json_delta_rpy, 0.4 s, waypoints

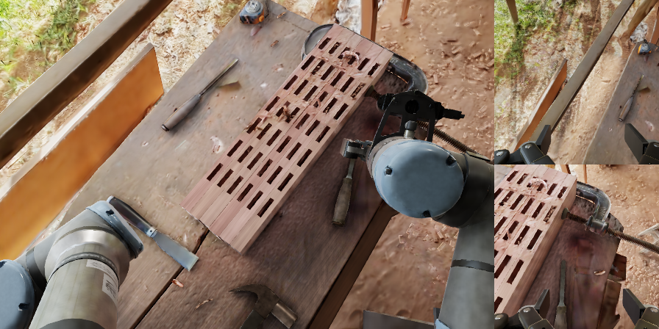R 335 -181 143, 47 -15 -87, -17 -98 8, 88. L 368 460 417, 47 1 -88, 1 -100 -1, 88. Camera 68 -1 751, 33 10 -94, 13 -99 -6

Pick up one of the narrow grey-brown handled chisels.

{"right": {"position": {"x": -74.6, "y": 46.2, "z": -84.2}, "rotation": {"roll": 2.7, "pitch": -11.5, "yaw": 0.6}}}
